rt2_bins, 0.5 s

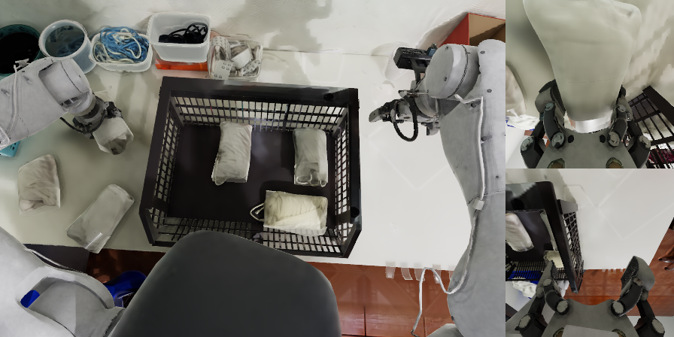R 559 -230 277, 17 4 -98, 20 -98 0, 120. L 420 510 82, 7 7 -99, 75 -67 1, 84. Camera 170 -13 923, 28 9 -96, 30 -95 0

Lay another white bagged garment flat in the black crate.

0 128 128 128 128 128 128 0 125 121 138 128 129 115 164
